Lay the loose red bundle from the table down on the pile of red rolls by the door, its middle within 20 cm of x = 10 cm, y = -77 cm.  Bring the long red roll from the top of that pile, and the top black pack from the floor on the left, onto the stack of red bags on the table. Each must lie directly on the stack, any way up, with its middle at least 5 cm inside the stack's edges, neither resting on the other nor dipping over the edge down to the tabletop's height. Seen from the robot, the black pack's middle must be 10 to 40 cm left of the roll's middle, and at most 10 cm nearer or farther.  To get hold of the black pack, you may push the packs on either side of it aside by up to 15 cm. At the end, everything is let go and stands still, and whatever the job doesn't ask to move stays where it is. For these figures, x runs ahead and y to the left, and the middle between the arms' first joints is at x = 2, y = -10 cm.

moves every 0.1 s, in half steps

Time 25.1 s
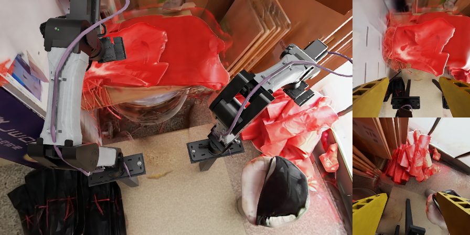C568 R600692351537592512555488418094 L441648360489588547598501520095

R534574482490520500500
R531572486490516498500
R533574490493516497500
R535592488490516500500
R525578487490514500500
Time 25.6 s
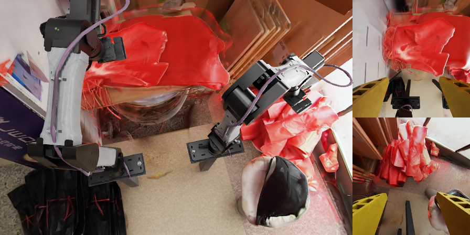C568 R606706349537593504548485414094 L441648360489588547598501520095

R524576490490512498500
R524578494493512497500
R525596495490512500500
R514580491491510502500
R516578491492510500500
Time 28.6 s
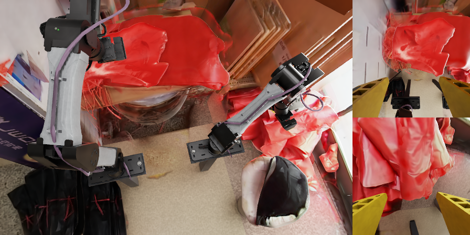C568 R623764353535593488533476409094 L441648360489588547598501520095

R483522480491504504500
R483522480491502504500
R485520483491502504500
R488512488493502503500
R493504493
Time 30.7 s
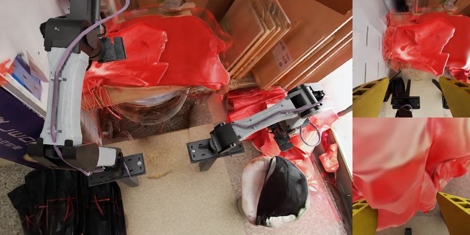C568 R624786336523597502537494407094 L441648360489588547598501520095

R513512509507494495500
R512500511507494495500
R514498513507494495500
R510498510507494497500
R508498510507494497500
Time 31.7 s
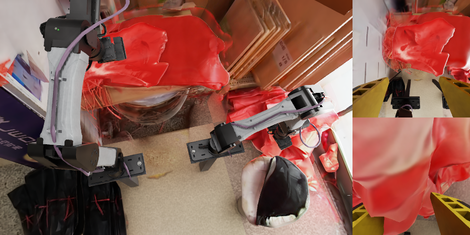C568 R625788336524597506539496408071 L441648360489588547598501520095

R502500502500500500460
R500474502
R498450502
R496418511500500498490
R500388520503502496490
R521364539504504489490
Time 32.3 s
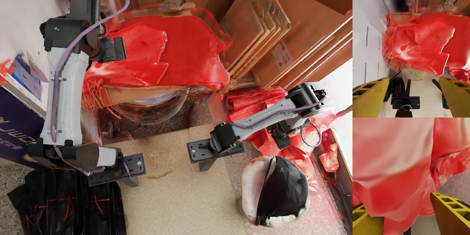C568 R621780336521598505539496408071 L441648360489588547598501520095

R530354553505504483490
R518350554507506483490
R499352545505506485490
R482352529507508485490
R477348522507508483490
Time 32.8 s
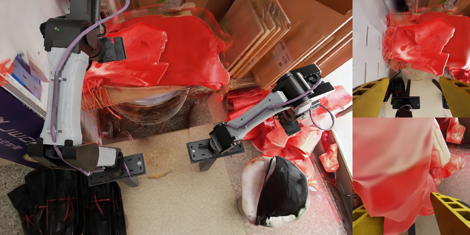C568 R621754345529595511541498409071 L441648360489588547598501520095

R471344515510508480490
R471340513510508478490
R466340510511506476490
R464342507511504476490
R457346502512504478490
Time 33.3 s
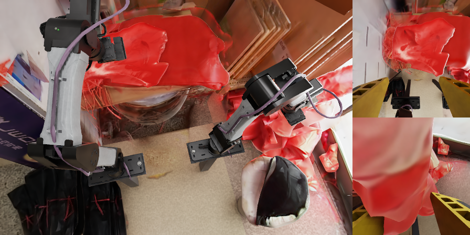C568 R614725347540590518541500409071 L441648360489588547598501520095

R454350497512502480490
R445354491512500482490
R439360490512496482490
R429364486511492484490
R426368484511488486490
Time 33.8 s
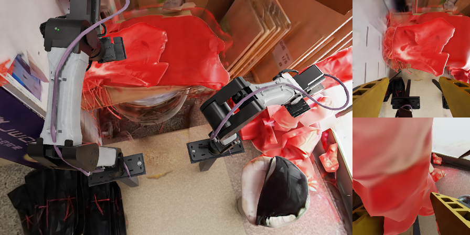C568 R604697346551582527544502410071 L441648360489588547598501520095

R424368483513484486490
R427358486513482484490
R452392493511486486490
R474434497506492489490
R488474500503496496490
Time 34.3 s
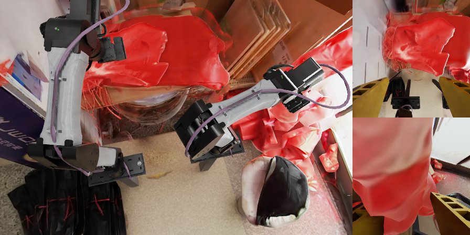C568 R594679343552578536551505414071 L441648360489588547598501520095

R496486499
R502478502503500493490
R507472505504500489490
R509470504505500487490
R509472504504502489490
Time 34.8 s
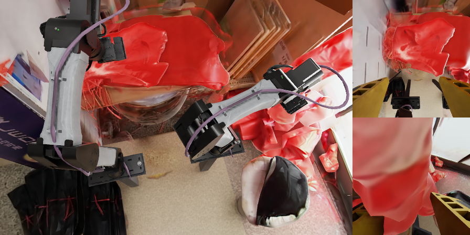C568 R592679343550579535552505415071 L441648360489588547598501520095

R509474504504500489490
R509482504503500493490
R506492503
R504498501
hold
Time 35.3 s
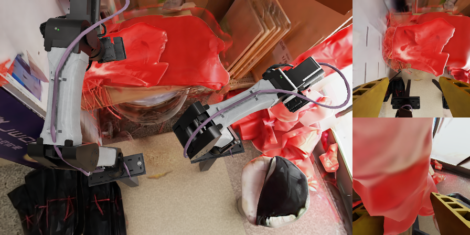C568 R593677344553576537552505415071 L441648360489588547598501520095

hold
hold
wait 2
R488474498502496498490 L489504473498506502500
R474448495505490495490 L478510447498510502500
R463424493507486493490 L469514421496514501500
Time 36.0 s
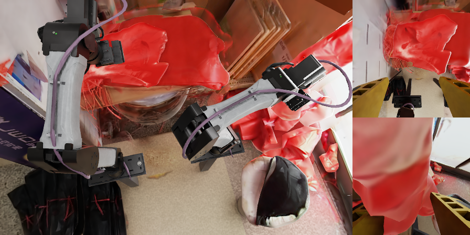C568 R593671344555573539554504416071 L439650356489588546598502519095

R463440493507486497490 L478506433498514502500
R456452496504484501490 L485512432495518503500
R447464498501480506490 L487526430491522502500
R437458500501478506490 L480538417489522504500
R447466502501482506490 L488524435491518502500
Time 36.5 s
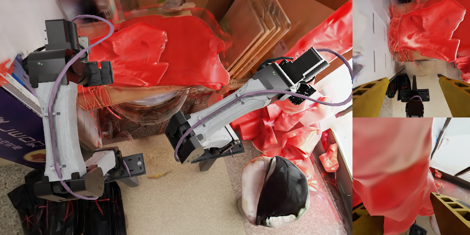C568 R587658343556568547561503421071 L433652344490588546599504514095

R439474511501478506490 L495524434493520505500
R431484521498474510490 L493534433493520507500
R419482529496468509490 L485548420490518508500
R437488520498476510490 L494534438493518507500
R437494518496480509490 L495534442491518506500
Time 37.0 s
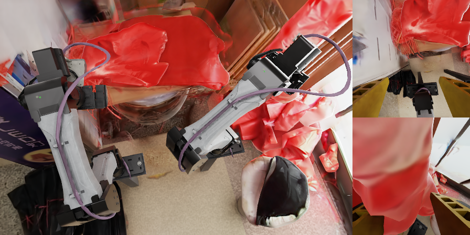C568 R576649348549566557574503433071 L429657329487588546599511508095

R435502522492480509490 L495542442488516508500
R422502534492476509490 L487558430484514511500
R446502518492486509490 L497542444488514508500
R455506514492492509490 L499540445488514510500
R456510516490494508490 L499546445484514509500
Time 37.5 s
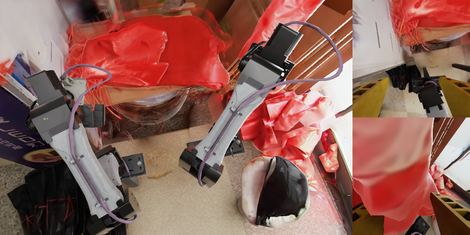C568 R563646354538567564585501448071 L425665318480589540598519505095

R440510527489486506490 L493560431482510511500
R458510518491494506490 L500544449486510508500
R464516519487498506490 L491526453484512511500
R459520525485496505490 L480512457479516516500
R452520529483492503490 L470510453478510518500
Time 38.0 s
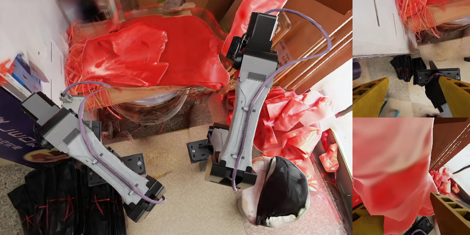C568 R550646362526570567593501463071 L419671307470591529595529506095

R448526535481490502490 L471508448474512519500
R452530536480494500490 L471504441468512520500
R460528529482496499490 L475502448470512517500
R459534531480496498490 L477504442467512514500
R461542533476494495490 L476504436463508511500
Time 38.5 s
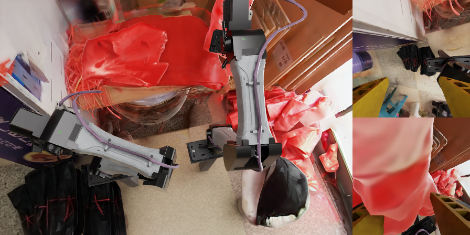C568 R539650371518577561597498475071 L414671297461591515592539503095

R466532526480496496490 L478504445466508510500
R466542528478496496490 L479520443464512499500
R466548530477496493490 L476534436461510490500
R475542526479498494490 L479534443468508488500
R477544526479498494490 L476540446472508484500
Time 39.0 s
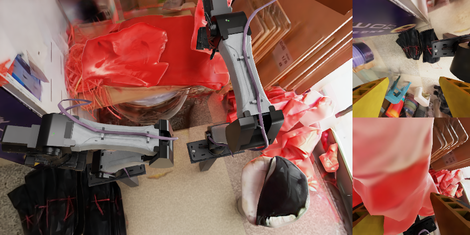C568 R529658379514585552599493486071 L409675283462592493592538495095

R479540524481500494490 L472546446477506481500
R475540526481498494490 L471554441479502480500
R472542527481498494490 L462560446488500479500
R475544526479498492490 L455560450494498480500
R475544524481498494490 L450562454498498481500
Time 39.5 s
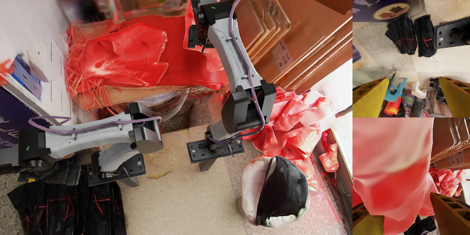C568 R522665386513589543599489492071 L403686272476596484597523496095

R485532513485500495490 L461544468500500488500
R488532510485500495490 L463548468502498492500
R484532511483498495490 L464552466503494493500
R477540514479496494490 L463564462506492489500
R485538505481498494490 L470550474506494491500
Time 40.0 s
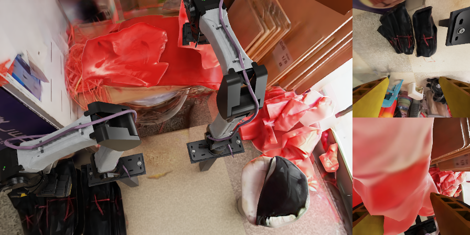C568 R518670391513592538599487496071 L395697265486598484599514502095

R486540499479498494490 L475556473507492493500
R488538500479496494490 L475556471507488495500
R483542505477496493490 L474572464512484492500
R489538496479496494490 L482558478512488492500
R492540488478496496490 L483558480511488496500
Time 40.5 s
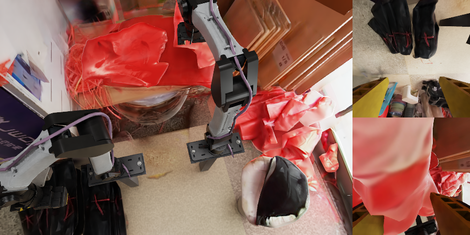C568 R514676396513594532599486499071 L390708257493599486599509510095

R497536483478498496490 L481562482513486496500
R497540485476498495490 L482580478515482495500
R499538485477498493490 L490566488513486494500
R500538482477498493490 L483564493510488500500
R500536480477498493490 L476566495509490504500
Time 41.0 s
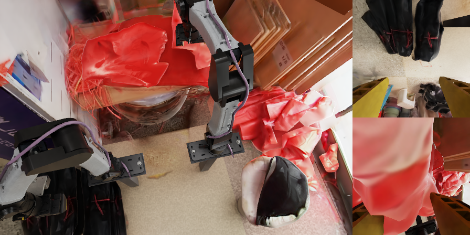C568 R513680397513595528599486501071 L385720252496599489598506518095

R498538481476498495490 L474584495512488502500
R500534480477498493490 L486568499512490500500
R501536476477498493490 L481566502509492506500
R503534472477498493490 L475568505508494512500
R505536473476500495490 L474586507508494512500
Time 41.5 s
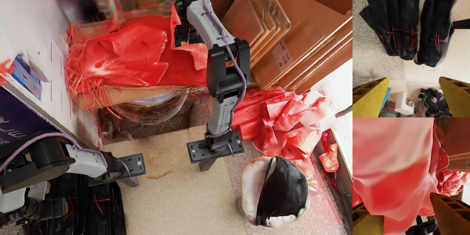C568 R512683398513596524599486503071 L381732250495599490597507521095

R506532471478500496490 L482568511509494508500
R508532471478500496490 L477566512508496514500
R510532471479500494490 L473568515504496519500
R510536471477500493490 L473586521506498522500
R510534471477502493490 L482570521505498515500
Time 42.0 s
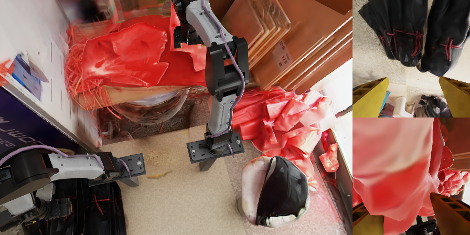C568 R511686398512597521599487504071 L378749251488599491596514523095

R512534472479502494490 L475562526504500523500
R512530470479502494490 L468554526503502529500
R512528470479502494490 L474560532503502529500
R512530470479502494490 L479556533503502525500
R512528470479502494490 L477534524504502521500
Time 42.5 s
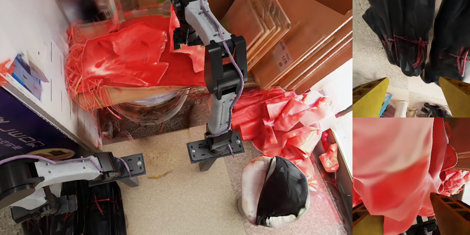C568 R511688398512598519599487505071 L377760254478597490595524522095

R512526470481500494490 L475520524504502523500
R512524470481500494490 L479516524504504523500
R512524470481502494490 L490520533504504519500
R512526470481502494490 L497522534508504514500
R512526470481502494490 L494518529508504514500
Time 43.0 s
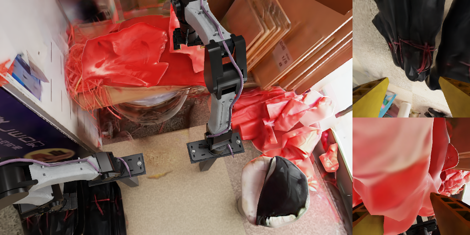C568 R510688398511598518599487505071 L373764257466593489591536519095

R514526470481502494490 L493516527505504515500
R514526470481502494490 L494516529506504513500
R514526470481502494490 L498516530508504512500
R514524470481502494490 L497510524509502508500
R513516474485502495490 L498506520507502505500
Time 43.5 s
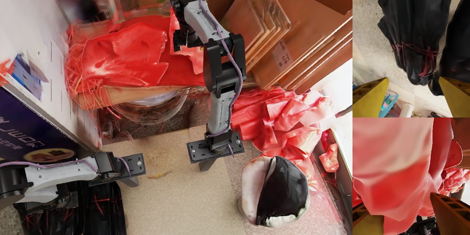C568 R511690397512598514599487506071 L372765259459590488589542518095

R510512480489502496490 L502506519507502503500
R510510482491502496490 L506508520508502500500
R510510482491502496490 L510510520509502498500
R508510481491500496490 L512512521511500498500
R508508481491500496490 L513510519509500498500
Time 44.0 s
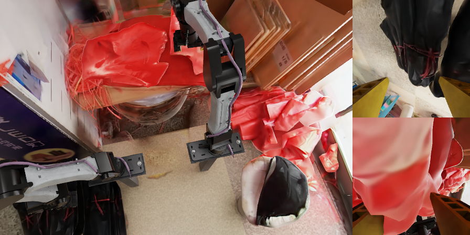C568 R511690397512598514599487506071 L371765259458590489588544518095

R508508481491500496490 L509508514507500497500
R508508481491500496490 L503502507
R507508483491500496490
R507508483491500496490
R507508483493500497490
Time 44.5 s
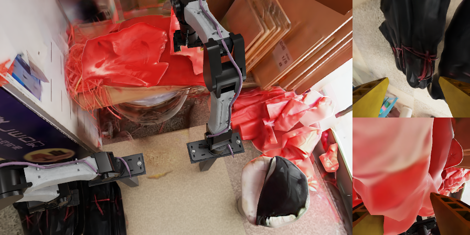C568 R511690397512598514599487506071 L372766261458590492588543519095

R507508483493500497490
R507508483491500496490
R507508483491500496490
R507508483493500497490
R507504483493500497524
R507500483493500497524
R507500483491500496521
R497492504
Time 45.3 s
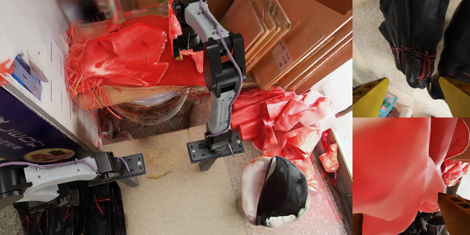C568 R514692391516599503598483507093 L373766261459591492589542519095

R486486528513500505500
R485482538519500506500
R476452540527500507500
R468424539533498506500
R461396531540494506500
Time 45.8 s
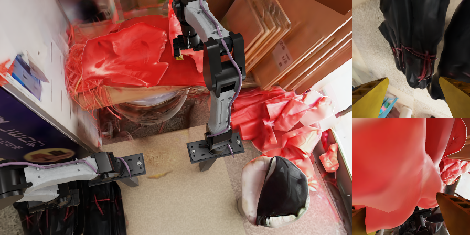C568 R514691390517598502598483506093 L372766261459591492589542519095

R458378518544490506500
R459380500544478506500
R465390491541468508500
R464410485539460508500
R463428481535452507500
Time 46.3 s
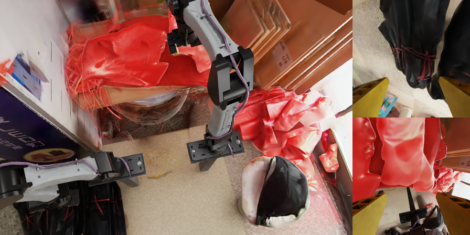C568 R509674385515597520597482519093 L372766261459591492589542519095

R452444474534448505500
R444450475535446507500
R432456473537446509500
R428460470539448510500
R423464469539450512500
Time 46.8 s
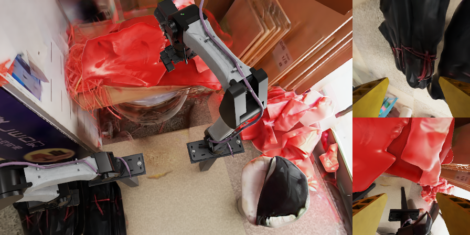C568 R502672371508595530585478547093 L372766261459591492589542519095

R421466468538450514500
R421464468538452515500
R419464466540452516500
R421462468537454517500
R425462475535460519500
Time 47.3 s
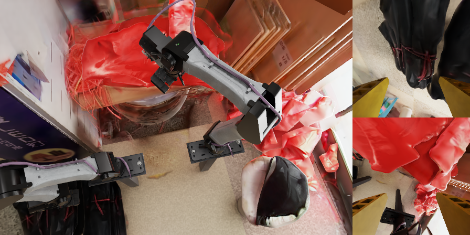C568 R493672359498592540567472568093 L372766261459591492589542519095

R434462485531468520500
R445462500526480521500
R449462502524482521500
R449462502522484521500
R448464496522482521500
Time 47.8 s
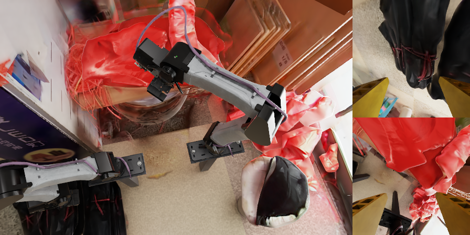C568 R488672354493589544556467576093 L372766261459591492589542519095

R451462499520484522500
R453462501520486524500
R455462501520488524500
R453462499518486524500
R453462499518486524500
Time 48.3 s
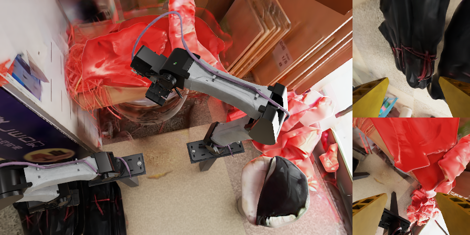C568 R485672350489588546550465579093 L372766261459591492589542519095

R456462504518490524500
R460462508516492523500
R461462511516494523500
R463462513514496523500
R463462513514496523500
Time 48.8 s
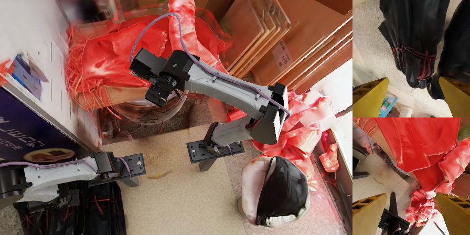C568 R485672350488587547548464580093 L372766261459591492589542519095

R463462511513496525500
R465464512512496523500
R469468510510498520500
R476478510508498514500
R482486507504500509500
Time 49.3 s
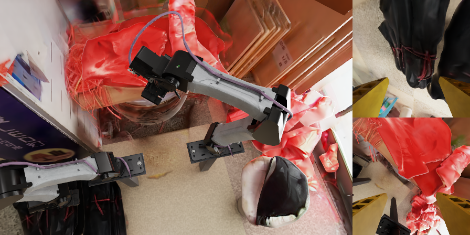C568 R481669350480584551550464579093 L372766261459591492589542519095

R491492504
R498496502
hold
hold
hold
R500508498509488494500 L487500475495502515500
